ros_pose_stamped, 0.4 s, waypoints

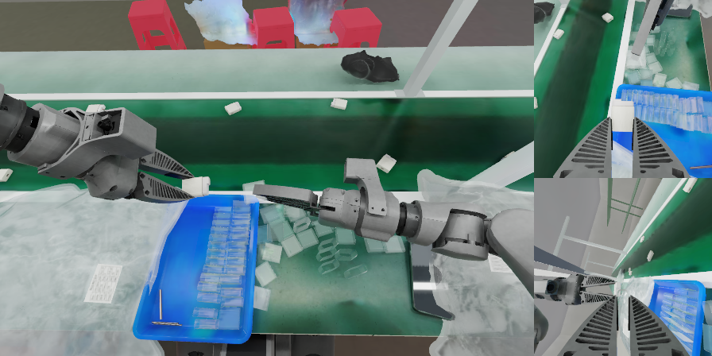R 529 -37 186, 25 96 -10, 22 -16 -96, 17. L 536 115 195, 21 -40 -89, -98 -14 -17, 35. Camera 317 -57 585, 52 2 -85, 2 -100 -2
right_pose: {position: {x: 0.5286, y: -0.0368, z: 0.1864}, orientation: {x: -0.743, y: -0.002, z: -0.168, w: 0.648}}
right_gripper: {position: 0.0173}
left_pose: {position: {x: 0.5363, y: 0.1151, z: 0.1945}, orientation: {x: 0.722, y: -0.652, z: 0.219, w: 0.080}}
left_gripper: {position: 0.0346}

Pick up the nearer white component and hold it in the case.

right_pose: {position: {x: 0.5368, y: -0.0171, z: 0.1864}, orientation: {x: -0.718, y: 0.023, z: -0.166, w: 0.676}}
right_gripper: {position: 0.0137}
left_pose: {position: {x: 0.5321, y: 0.1046, z: 0.1930}, orientation: {x: 0.717, y: -0.657, z: 0.219, w: 0.080}}
left_gripper: {position: 0.0306}
